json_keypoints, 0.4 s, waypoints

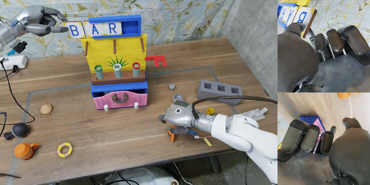R 390 -152 119, 23 0 -97, -87 -45 -21, 23, tips -52 -143 234, -50 -175 234, -22 -139 139, -2 -145 133, 13 -153 127. L 699 160 413, -10 -86 -50, 99 -11 0, 6, tips -47 162 213, -48 178 214, -21 150 135, -3 156 125, 14 163 110. Camera 108 26 793, 57 -12 -82, -20 -98 0
{"right": {"points": [361.6, -152.9, 235.9, 408.5, -142.7, 123.8, 370.9, -162.0, 114.7], "thumb": [-51.9, -143.3, 234.5], "index": [-50.0, -175.3, 234.4], "middle": [-21.6, -139.5, 139.5], "ring": [-1.9, -144.7, 133.5], "little": [12.7, -153.3, 126.5]}, "left": {"points": [710.3, 263.1, 472.9, 711.4, 158.5, 412.7, 685.8, 161.4, 412.7], "thumb": [-47.1, 161.8, 213.2], "index": [-47.8, 177.7, 213.7], "middle": [-20.6, 150.5, 135.3], "ring": [-2.9, 156.5, 125.4], "little": [14.2, 163.4, 110.0]}}

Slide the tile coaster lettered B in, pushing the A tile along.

{"right": {"points": [343.1, -135.7, 175.9, 402.8, -165.7, 73.7, 366.7, -193.5, 70.9], "index": [-49.9, -175.2, 234.4]}, "left": {"points": [710.3, 263.1, 472.1, 708.5, 158.8, 411.9, 688.6, 161.1, 412.0], "thumb": [-47.3, 161.3, 213.4], "index": [-47.9, 177.9, 213.8], "ring": [-2.9, 156.4, 125.6]}}
